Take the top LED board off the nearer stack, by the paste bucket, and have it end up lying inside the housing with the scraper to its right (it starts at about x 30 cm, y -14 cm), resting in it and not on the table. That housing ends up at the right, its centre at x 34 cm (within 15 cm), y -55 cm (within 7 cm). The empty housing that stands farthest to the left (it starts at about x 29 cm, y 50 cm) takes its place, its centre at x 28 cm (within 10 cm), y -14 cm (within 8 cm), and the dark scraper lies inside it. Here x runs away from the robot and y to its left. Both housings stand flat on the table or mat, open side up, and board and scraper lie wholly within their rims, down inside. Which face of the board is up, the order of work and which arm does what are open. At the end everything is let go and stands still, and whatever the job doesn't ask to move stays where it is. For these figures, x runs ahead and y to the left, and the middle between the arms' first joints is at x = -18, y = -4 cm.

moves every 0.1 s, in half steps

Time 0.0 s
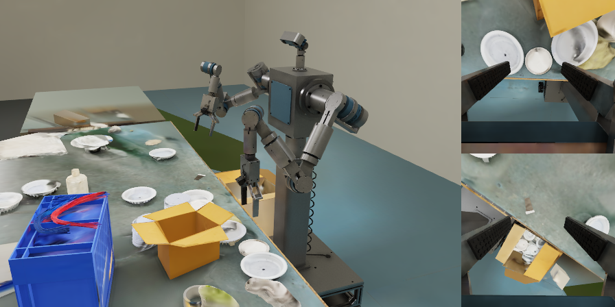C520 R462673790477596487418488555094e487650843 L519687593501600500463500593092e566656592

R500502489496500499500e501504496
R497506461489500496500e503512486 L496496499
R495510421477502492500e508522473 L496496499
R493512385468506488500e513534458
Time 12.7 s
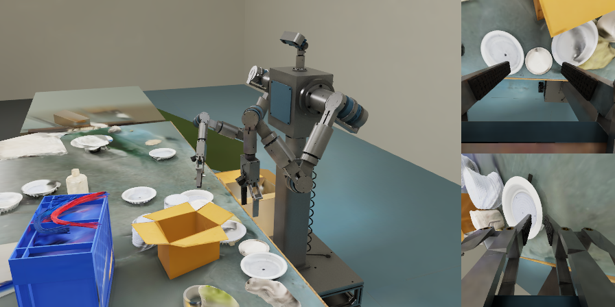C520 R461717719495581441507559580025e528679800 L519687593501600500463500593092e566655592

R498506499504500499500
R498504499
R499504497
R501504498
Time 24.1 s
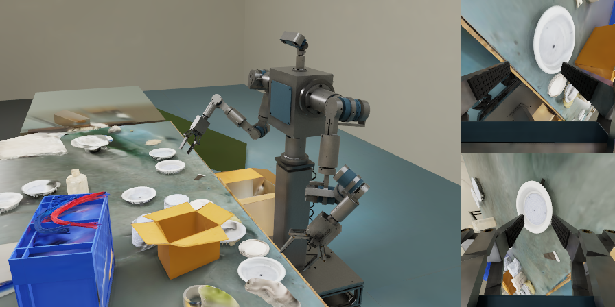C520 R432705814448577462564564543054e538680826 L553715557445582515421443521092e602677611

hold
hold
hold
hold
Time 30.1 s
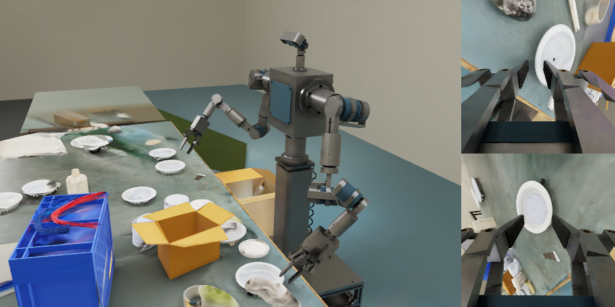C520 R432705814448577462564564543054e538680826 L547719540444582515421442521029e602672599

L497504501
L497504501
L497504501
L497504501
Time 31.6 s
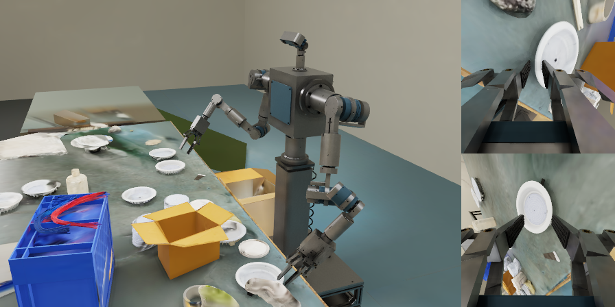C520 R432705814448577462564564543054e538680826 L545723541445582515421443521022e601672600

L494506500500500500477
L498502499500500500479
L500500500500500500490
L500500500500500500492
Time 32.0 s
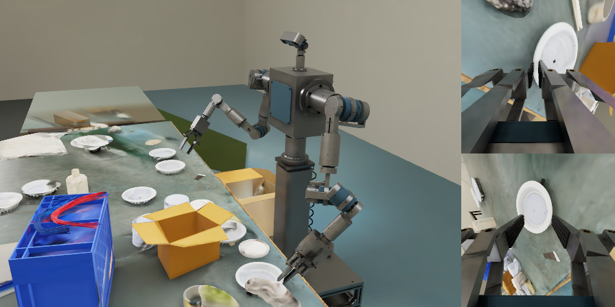C520 R432705814448577462564564543054e538680826 L543723541444582515421442521008e601672600

L500502500500500500492
L502502501500500500492
L499490502499500502492
L499478504501500504492
L499474504502500507492
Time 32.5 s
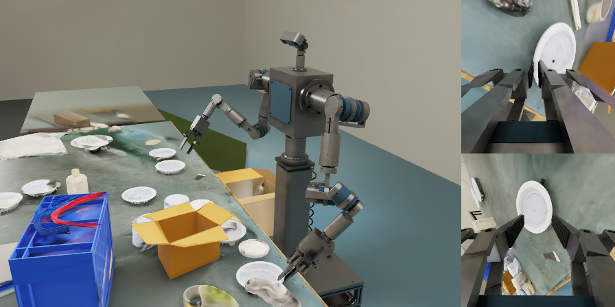C520 R432705814448577462564564543054e538680826 L544721542444581516422441521008e601672600

L497474503502500507493
L495474502502500507493
L497474503
L497474503502500505493
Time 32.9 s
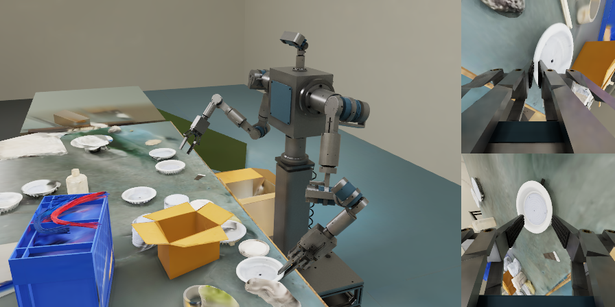C520 R432705814448577462564564543054e538680826 L544716542441579517424438520007e600672599

L495474502502500507493
L497484501
L499494502
hold
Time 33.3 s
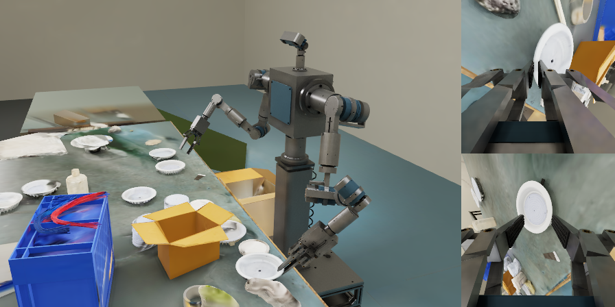C520 R432705814448577462564564543054e538680826 L543713543439577517425436520007e600671599

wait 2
L487486523500508500493e499500502
L465456585500532500493e497502501
L457430654498560499493e496502501
L473426690495574496493e493502502
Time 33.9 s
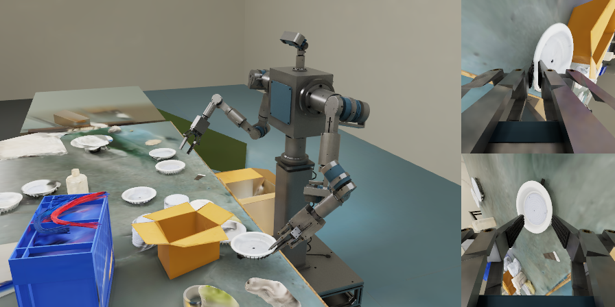C520 R432705814448577462564564543054e538680826 L537702565447578533434437542007e599671599

L503444678494572494493e493502502
L516468619496550494493e496502501
L510488548499520497493e497500501
L501498509
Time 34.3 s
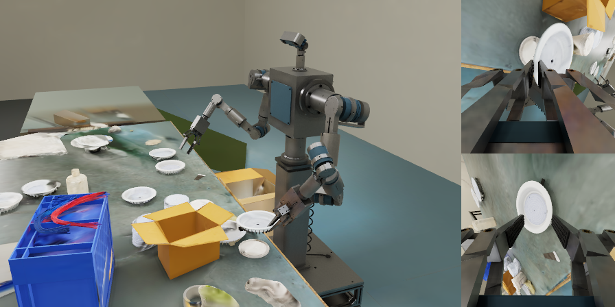C520 R432705814448577462564564543054e538680826 L539697585461580545447440561007e598672599

hold
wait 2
L491502512500504500493e497502503
L467506543504512501493e489504513
L439512586507522505493e480508525
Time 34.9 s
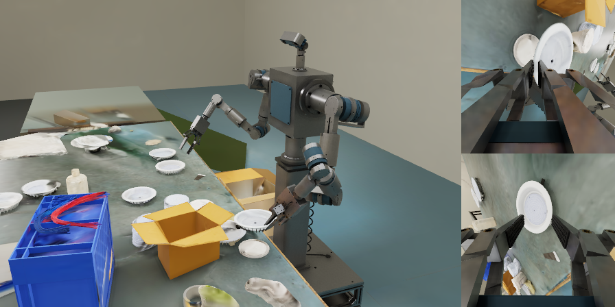C520 R432705814448577462564564543054e538680826 L534698592463579549452439563007e596672601

L419512628510532508493e472512535
L412506660511538510493e466512541
L415496680513540511493e460510545
L428486687515540512493e460508545
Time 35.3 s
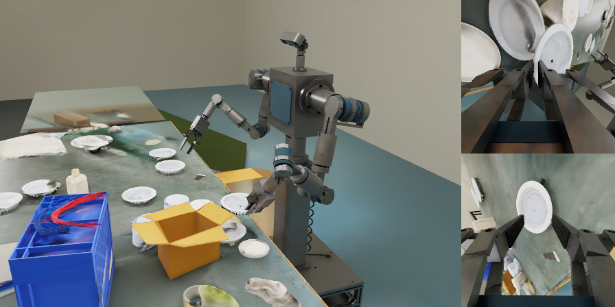C520 R432705814448577462564564543054e538680826 L517698626473572564475431567007e590675609

L445478674514536514493e465506543
L464478640511528510493e472504537
L481484587506516506493e483502524
L494492534503506503493e495500509
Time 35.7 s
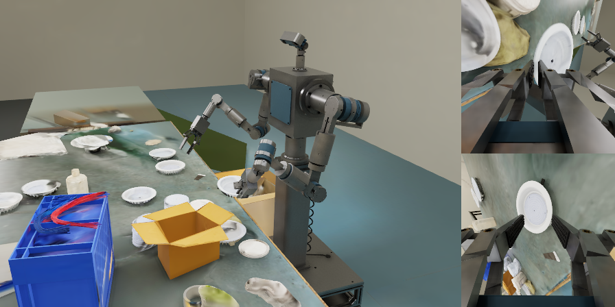C520 R432705814448577462564564543054e538680826 L510695650480566573491425565007e585675615

L500500506
hold
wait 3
L488504509501498498493e493498502
L461516532501494492493e481496510
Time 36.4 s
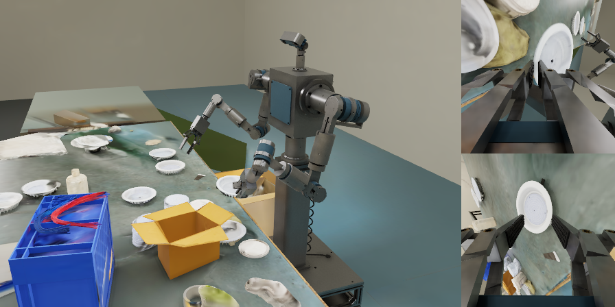C520 R432705814448577462564564543054e538680826 L508696652480566573489425565007e583675616

L427534567499488485493e465494519
L402548594496484482493e455492530
L391558613491484484493e446488538
L390562622484484490493e444484543
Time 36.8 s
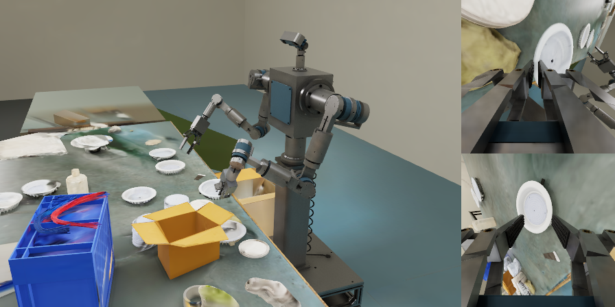C520 R432705814448577462564564543054e538680826 L487707672481572567471430566007e575673622

L399556621482486496493e446482544
L414542609482490502493e451480540
L434526587483494506493e462482533
L459514553489498507493e477488522
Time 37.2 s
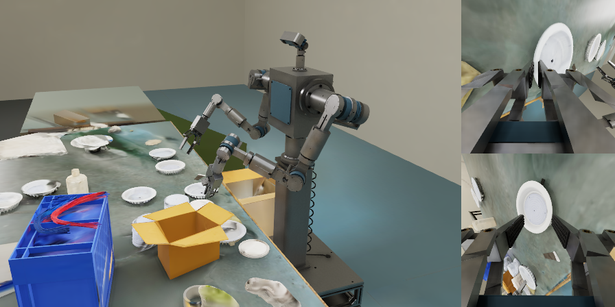C520 R432705814448577462564564543054e538680826 L472715693476579557467438571007e566670630

L484504520e491496507
L497500503
hold
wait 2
L500510500
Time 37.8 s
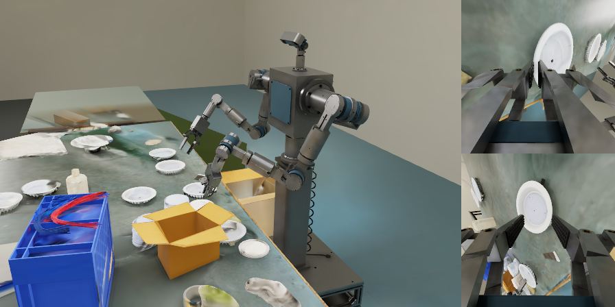C520 R432705814448577462564564543054e538680826 L470716694475579556468438572007e565670630

L500520500
L500522500e503498469
L500522500e499496461
L501518498
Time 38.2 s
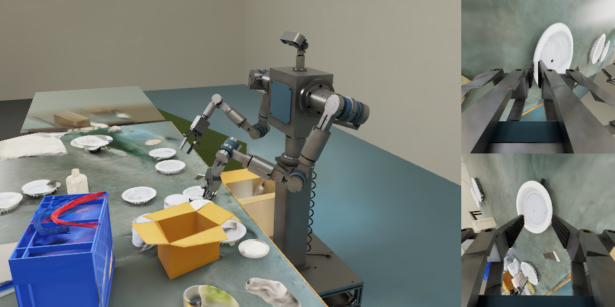C520 R432705814448577462564564543054e538680826 L470721694475579556468439572007e566670626

L500512500
L500506500500500500514
L500502500500500500514e498496487
L500502500500500500512e498496487
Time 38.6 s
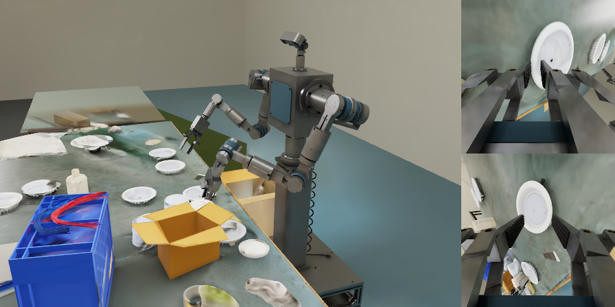C520 R432705814448577462564564543054e538680826 L470721694475579556468439572018e566670625

hold
hold
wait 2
L503492492500500500505
L507484488500500500505
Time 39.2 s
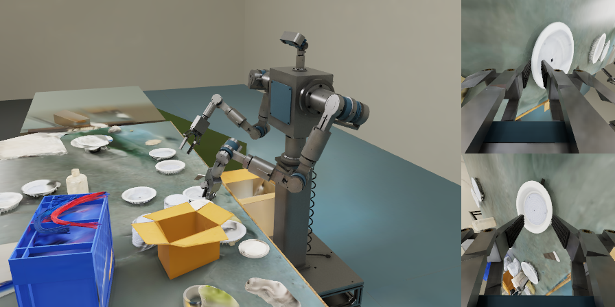C520 R432705814448577462564564543054e538680826 L470721693475579556468439572021e566669623

L507480488500500500507
L505480487500500500505e496492471
L504478489e494490470
L503476491
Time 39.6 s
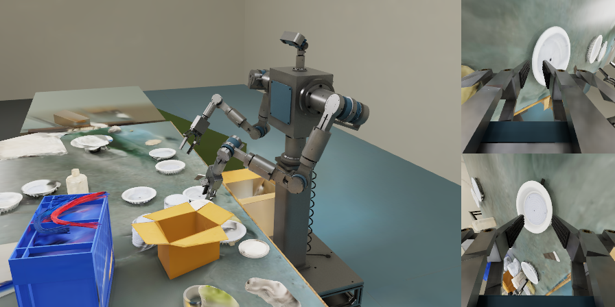C520 R432705814448577462564564543054e538680826 L471716691475579556468439572026e565668619

L502474494
L501474496
L501474496
L501476496
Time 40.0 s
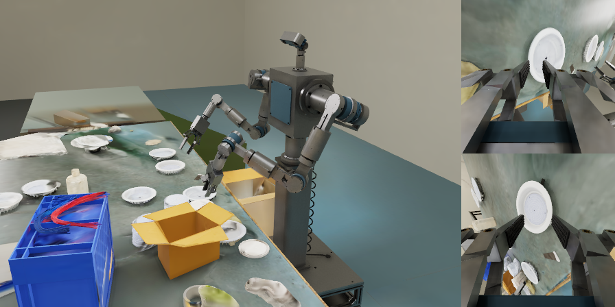C520 R432705814448577462564564543054e538680826 L472711690475579556468439572026e564667618

L501486498e494492487
L500496500e496494488
hold
hold
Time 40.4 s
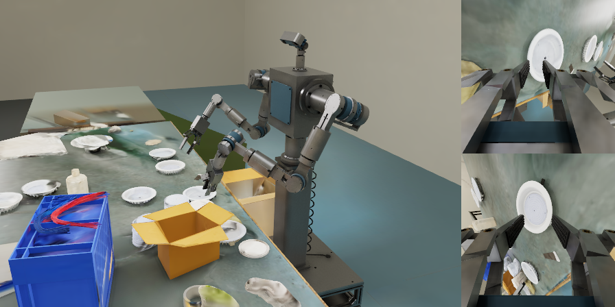C520 R432705814448577462564564543054e538680826 L472710690475579556468439572026e564666616

hold
L511488483501500498500e502498488
L538458443503502497500e513496458
L568428401503508497500e526490429
L589412383501512498500e533484416
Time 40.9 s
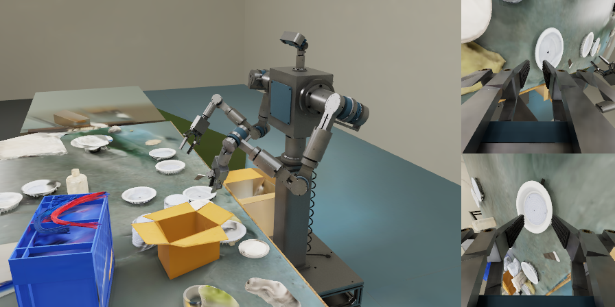C520 R432705814448577462564564543054e538680826 L482699676479578558469438572026e567665607

L592418393497514501500e532482422
L566446428497510503500e525486448
L528480470e512494479
L506498496
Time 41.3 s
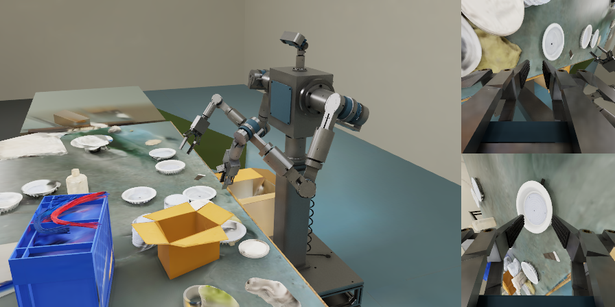C520 R432705814448577462564564543054e538680826 L493689664480579558474438575026e571663597

hold
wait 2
R501502496499500497500e498500499
R505508487498502493500e493500495
R508518473494506487500e491502488
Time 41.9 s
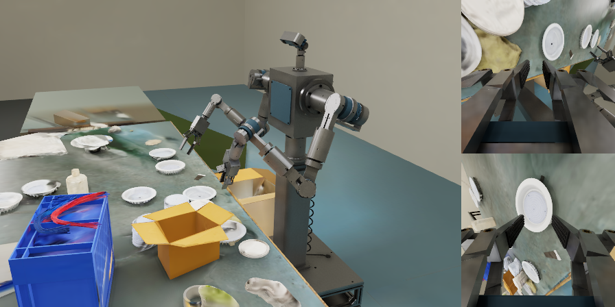C520 R433705812450578462566563541054e537680826 L493689664480579558474438575026e571663597

R513526458492510480500e488502481
R519532447492512476500e483502477
R523536438493514472500e481502472
R527536433495516468500e475500470
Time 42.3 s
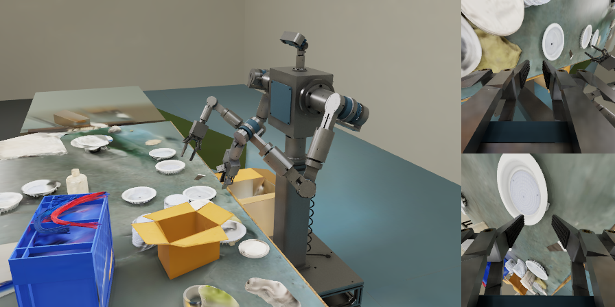C520 R437712801462584462581550529054e533680821 L493689664480579558474438575026e571663597

R529534432495518466500e472498466
R533532433498520465500e471498464
R537530435502522465500e469496461
R537524439506524466500e469494461
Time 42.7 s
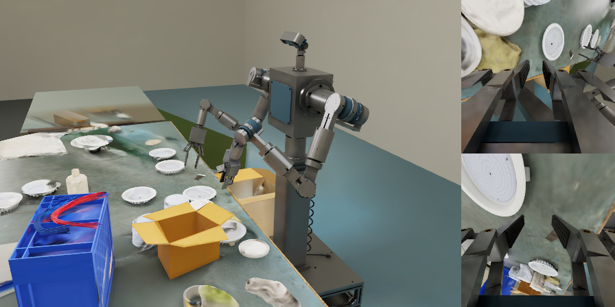C520 R445720787479592466595527513054e527679813 L493689664480579558474438575026e571663597

R535518445510526467500e469492461
R534514455515528471500e469492461
R531508462517530476500e473490464
R528502470518530479500e474490467
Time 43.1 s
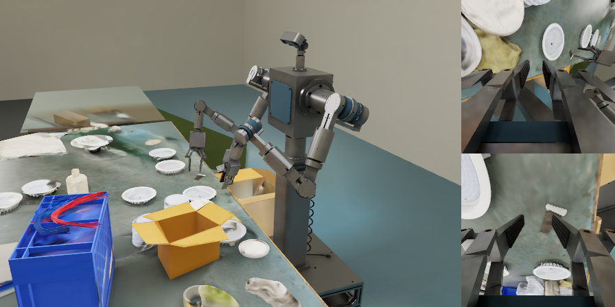C520 R452722778492597479599506492054e521678806 L493689664480579558474438575026e571663597

R523496478519528483500e474488467
R518494485519528488500e475488470
R515492488518524492500e479490475
R512490491517522494500e480490478
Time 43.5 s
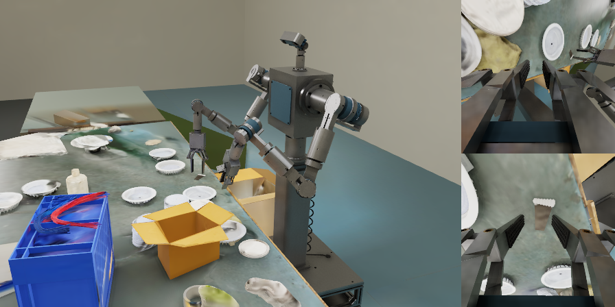C520 R456721775498600493596500472054e517676800 L493689664480579558474438575026e571663597

R508490495514518497500e483492481
R505492498511514498500e490494488
R502496501507508498500e492496493
Re497498497
